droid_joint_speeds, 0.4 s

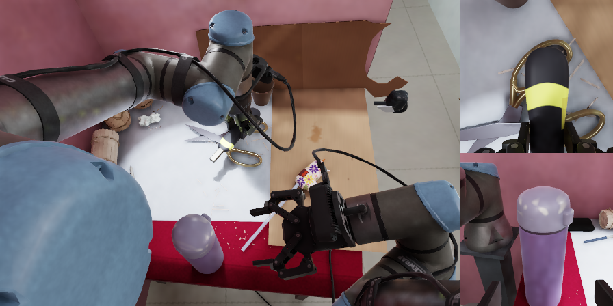R joints -45 -106 -154 42 140 -31, 222 23 161, -17 91 -38, 98 19 0, 88. L joints -98 -106 -110 -54 91 21, 507 96 72, 0 0 -100, -49 -87 0, 37. Camera 75 -3 753, 47 14 -87, 15 -99 -7

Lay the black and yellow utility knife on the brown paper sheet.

[0.00, 0.00, 0.00, 0.00, 0.00, 0.00, 0.00, -0.04, -0.01, 0.01, 0.01, 0.00, 0.31, 1.00]
